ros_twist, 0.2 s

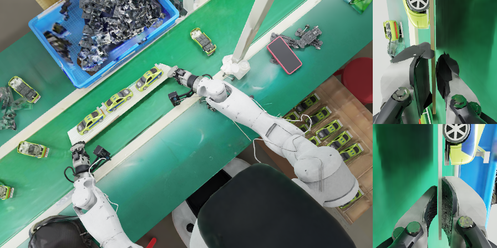R 608 -198 34, 88 31 -37, 39 0 92, 3. L 606 303 32, 87 -31 -37, -40 -1 -92, 2. Camera 244 13 1168, 12 -10 -99, -64 -77 0

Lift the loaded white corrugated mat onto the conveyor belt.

right_twist: {linear: {x: -0.001, y: 0.004, z: 0.000}, angular: {x: -0.01, y: 0.00, z: 0.00}}
right_gripper: {position: 0.000}
left_twist: {linear: {x: 0.001, y: 0.000, z: 0.000}, angular: {x: 0.00, y: 0.01, z: 0.00}}
left_gripper: {position: 0.000}
